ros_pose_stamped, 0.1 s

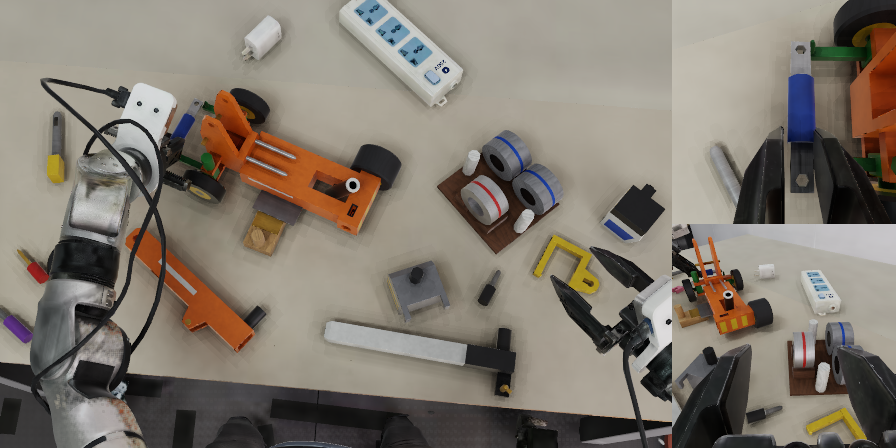R 305 -215 160, 68 71 -20, 72 -69 0, 48. L 431 247 48, 66 -14 -74, -25 -97 -4, 14. Camera 60 -6 935, 32 5 -95, 15 -99 0
right_pose: {position: {x: 0.3046, y: -0.2154, z: 0.1597}, orientation: {x: -0.713, y: -0.303, z: -0.582, w: 0.248}}
right_gripper: {position: 0.0482}
left_pose: {position: {x: 0.4309, y: 0.2473, z: 0.0484}, orientation: {x: 0.925, y: -0.125, z: 0.358, w: 0.026}}
left_gripper: {position: 0.0143}

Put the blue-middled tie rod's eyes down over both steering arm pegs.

right_pose: {position: {x: 0.3046, y: -0.2154, z: 0.1595}, orientation: {x: -0.712, y: -0.303, z: -0.582, w: 0.247}}
right_gripper: {position: 0.0481}
left_pose: {position: {x: 0.4358, y: 0.2397, z: 0.0558}, orientation: {x: 0.919, y: -0.135, z: 0.370, w: 0.033}}
left_gripper: {position: 0.0000}
